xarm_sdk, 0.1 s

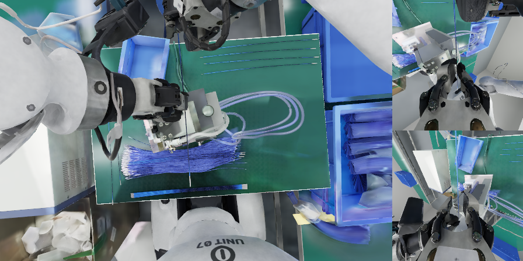R 467 42 377, 0 50 -87, 1 -87 -50, 26. L 356 46 381, 0 -58 -81, 0 -81 58, 1. Camera 310 25 750, 0 0 -100, -8 -100 0
right.set_servo_cartesian([467.2, 41.8, 377.4, -149.9, -0.3, 0.2])
right.set_gripper_position(183)
left.set_servo_cartesian([356.1, 45.9, 381.0, 144.3, 0.0, 0.3])
left.set_gripper_position(5)

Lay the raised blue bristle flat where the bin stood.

right.set_servo_cartesian([467.0, 42.6, 375.1, -149.9, 0.2, -0.2])
right.set_gripper_position(0)
left.set_servo_cartesian([356.1, 45.8, 381.1, 144.3, 0.0, 0.2])
left.set_gripper_position(0)
